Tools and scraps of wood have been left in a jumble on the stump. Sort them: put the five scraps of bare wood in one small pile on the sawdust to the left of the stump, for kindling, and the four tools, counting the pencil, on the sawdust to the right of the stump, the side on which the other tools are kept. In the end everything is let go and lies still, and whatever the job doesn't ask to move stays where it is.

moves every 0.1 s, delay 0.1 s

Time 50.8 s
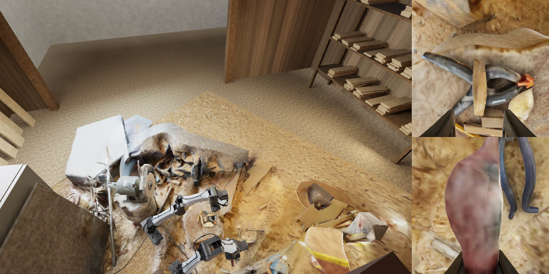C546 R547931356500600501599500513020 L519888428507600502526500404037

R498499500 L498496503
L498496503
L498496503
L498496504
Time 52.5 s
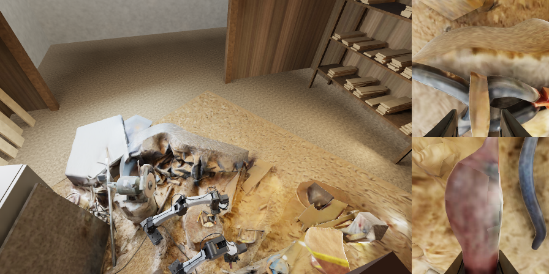C546 R545948355496600500599504514020 L518906428500600500525500403033

R505516499499500496500 L510509507502501495500
R504509498499501496500 L508504507502501495500
R503504498499501497500 L504506505502501497500
R502502497 L501503504
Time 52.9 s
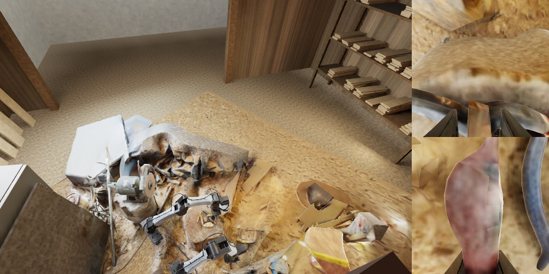C546 R546951355498600500599501514020 L520910429504600501525500403033

R501502496 L500502504
R500502496498501498514 L499502504501501500495
R500502497498501499513 L499502505501501500495
R500502496498501499508 L499502504501501501491
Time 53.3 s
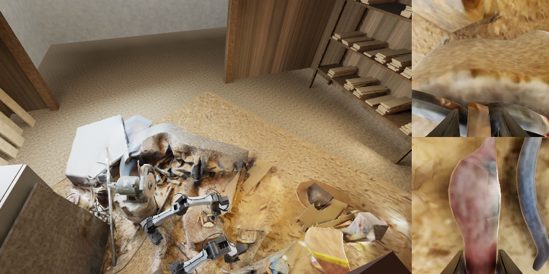C546 R547951356499600501599501514032 L521910429505600501525500403029

R499502496 L498502504501501501491
R499502496 L498502504501501501491
R499502496 L498502504500501501491
R500502496 L498502504500501501491
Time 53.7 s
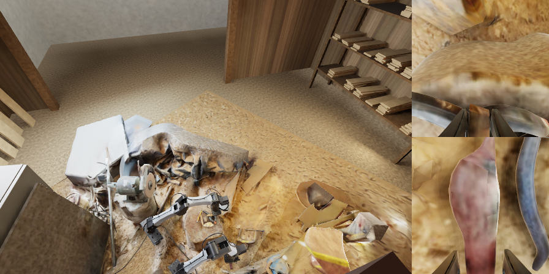C546 R547951356499600501599501514032 L521910429505600502525500403016

R499502496 L498502503500501501493
R499502496 L498502503500501501493
R499502496 L498502503500502501495
R499502496 L498502503500501501495
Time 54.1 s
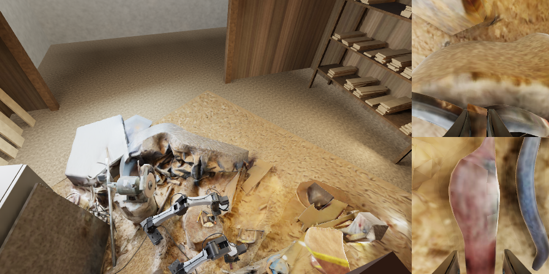C546 R547951356499600500599501514032 L521910429505600502525500403015

R499489497 L498489503500501501506
R499475497 L498476502
R499452497 L497453503501501499500
R501429498 L494438503501501498500
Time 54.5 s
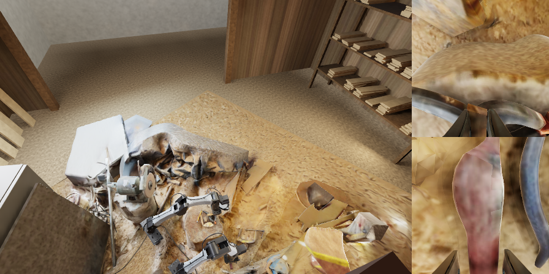C546 R546949355498600499599502514032 L523903430509600503525500403015

R503411500500502498500 L469442511500499504500
R500406499500503499500 L448446520498496508500
R496407498499504501495 L424468530497494511500
R494408498499504502495 L414478539498492507500
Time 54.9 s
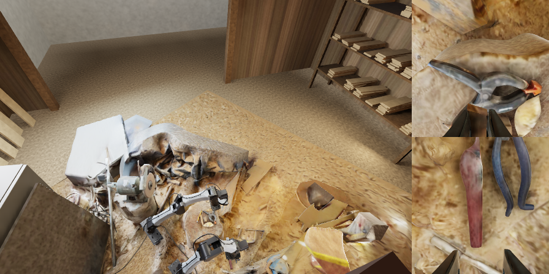C546 R549923356502600500599498512031 L513888434505600502528500404015

R486410502499505503500 L415484541500492502500
R478411506499506503500 L430485542502493496500
R463420519499509504500 L439489543503494494500
R451429532499510504500 L438493542503494496500
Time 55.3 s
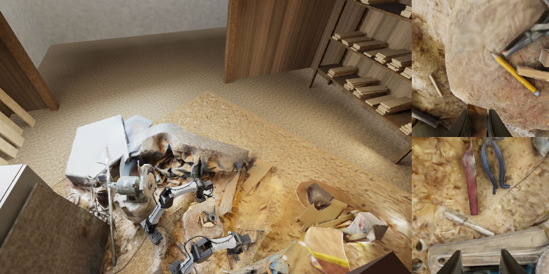C546 R548900358503600501600497508028 L486885445499600500540500408015

R440449544499512504500 L434495542502494497500
R435464549499515503500 L431494541502495497500
R436477551499517502500 L430498540502495497500
R438484551500519501500 L430502538502495498500
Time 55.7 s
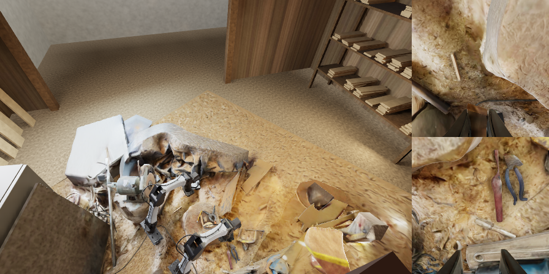C546 R529886376500600499600500502028 L460885460500600500552500415015

R441488551501520500500 L438521534502496499500
R442489552502521499500 L446538530502497499500
R444489554502521498500 L464558521502498499500
R445489557503521498500 L479569517503499499500
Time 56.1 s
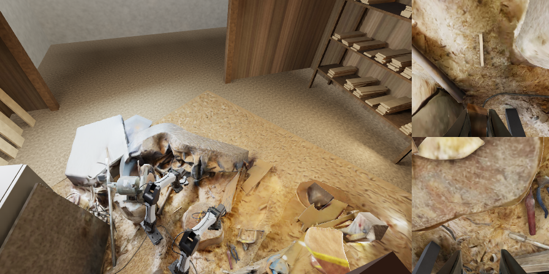C546 R509885394499600498599501490028 L438896468499600499561500421015

R448491558503520499500 L495578514503500498500
R448496555501520500500 L502585514503499498500
R456504546501519500500 L504579513504499498500
R462511539501517500500 L505570514505498497500
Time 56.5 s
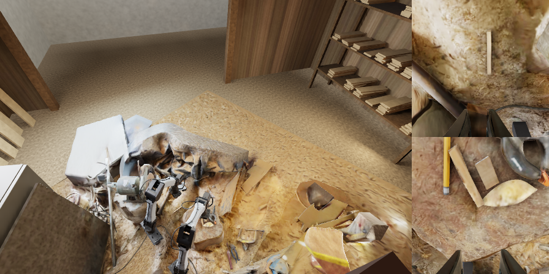C546 R493885411501600500598499479028 L436919468498600497562499421015

R477518523501514500500 L505554514506498497500
R489522516502510500500 L504544513505497497500
R498514511503507499500 L503527510504498498500
R501508506503505499500 L501515507502498499500
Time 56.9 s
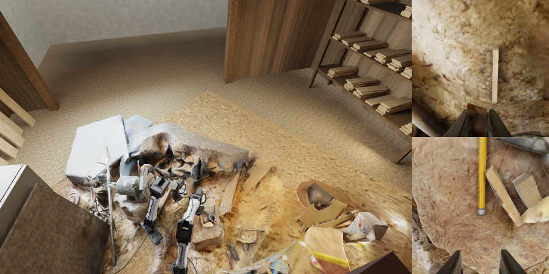C546 R484891418500600498595499469028 L438937470500600500563501422015

R501503505502503499500 L499507504
R501501503 L498505501
R501500503 L497505499
R501500502 L497505498
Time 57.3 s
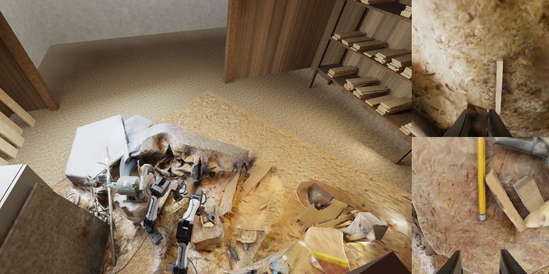C546 R484892419500600499594499467028 L438937472501600503563502422015

R501500502 L496505498
R501500503 L496505498
R501500503 L496505498
R501500502 L496505498
R501500503 L496505498
R501500503 L496505498
R501500503 L496505498
R501500502 L498503499
R501500502
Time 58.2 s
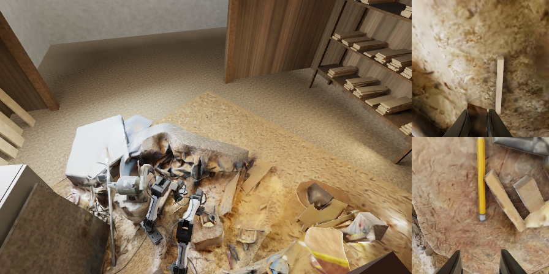C546 R484892419500600499594499467028 L438938471500600501564501423015

R501500502
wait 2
R500515501 L499515499
R499530500 L498531497
R499544499 L498546496499500501500
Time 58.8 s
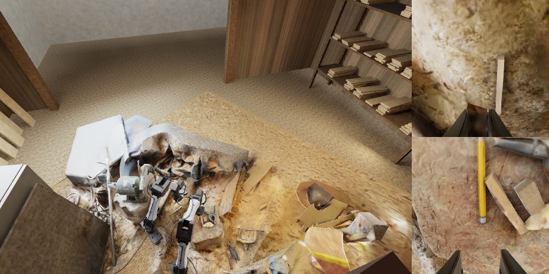C546 R484895418500600499594499466028 L437942471500600500564501423015

R500550501 L499551497
R502543506503500500500 L501543501
R503535509504500499500 L504533507503500498500
R503522510505500499500 L507520512505500497500
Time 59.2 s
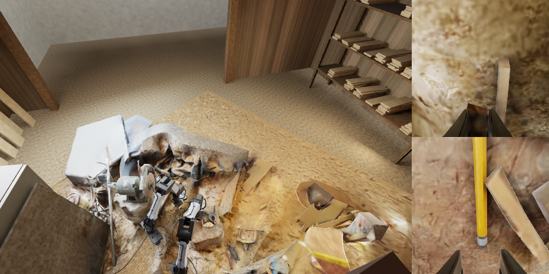C546 R484910416500600496594499466028 L435958467497600496564498423015

R502515509505499499500 L507514512505500497500
R501512506503500499500 L504507508503500498500
R501512504 L503504505
R500510502 L502502504
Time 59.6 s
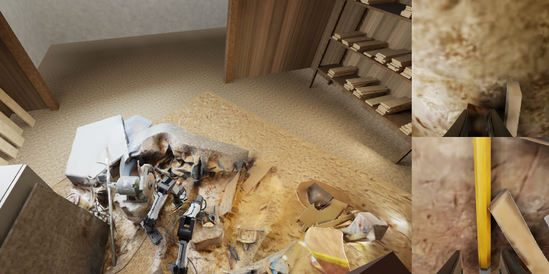C546 R484914418501600500594499466028 L436961469499600498564500423015

R500506500 L502502503
R500503500501500500495 L501502502502500499514
R500503499500500500495 L501502502501500499513
R500503499500500500491 L501502501501500499508
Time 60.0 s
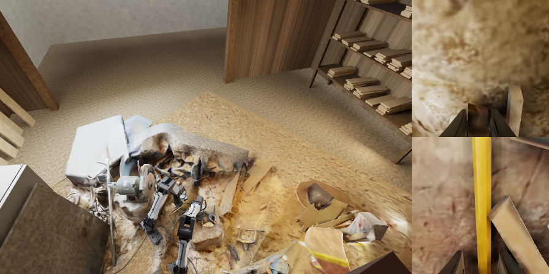C546 R485915418501600499594499466024 L437961470499600500564500423027

R499503499500500501491 L500502499
R499503499500500501491
R499503499500500501492
R498503499500500501493 L499502499
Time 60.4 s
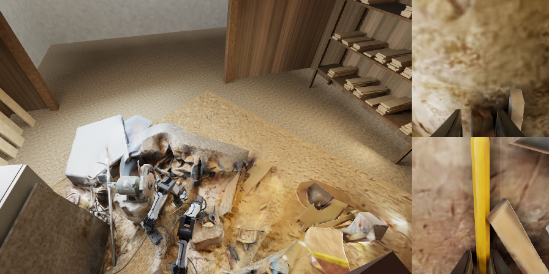C546 R485915419501600500594499466011 L437961470499600500564500423027

R498503499500500501495 L499501498
R498503498500499501495 L499501498
R498503498500499501495 L499501498
R498503498500500501495 L499501498
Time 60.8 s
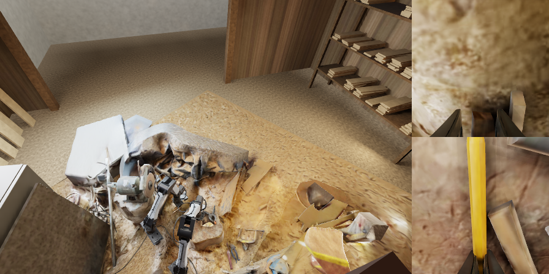C546 R485915419502600500594499466007 L437961470500600500564501423027

R497491497499500501506 L499488497
R497478497 L499476497
R498454498 L499453498
R499431500 L501432501
